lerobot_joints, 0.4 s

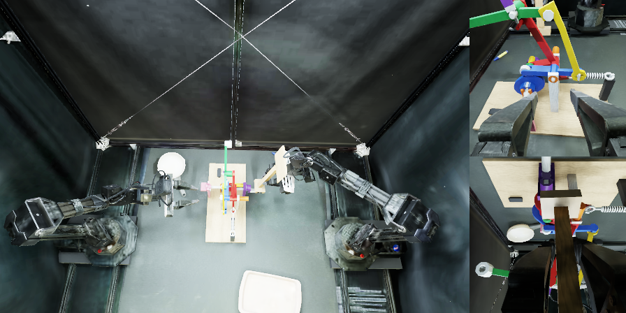R joints -41 -12 22 27 56 127, 181 -117 228, -2 55 -84, -100 -4 -1, 18. L joints 39 -21 64 54 -40 -36, 132 132 190, 11 -96 -25, -99 -11 -2, 36. Camera -218 11 1249, 43 -1 -90, 2 -100 2
{"right_j1.pos": -40.6, "right_j2.pos": -11.8, "right_j3.pos": 22.0, "right_j4.pos": 26.9, "right_j5.pos": 55.9, "right_j6.pos": 127.5, "right_grip.pos": 30, "left_j1.pos": 38.7, "left_j2.pos": -21.0, "left_j3.pos": 64.2, "left_j4.pos": 54.0, "left_j5.pos": -39.8, "left_j6.pos": -35.6, "left_grip.pos": 60}

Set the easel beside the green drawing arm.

{"right_j1.pos": -19.9, "right_j2.pos": -10.9, "right_j3.pos": 17.9, "right_j4.pos": 13.3, "right_j5.pos": 57.5, "right_j6.pos": 150.2, "right_grip.pos": 0, "left_j1.pos": 10.1, "left_j2.pos": -20.9, "left_j3.pos": 67.2, "left_j4.pos": 3.1, "left_j5.pos": -36.1, "left_j6.pos": -2.1, "left_grip.pos": 60}
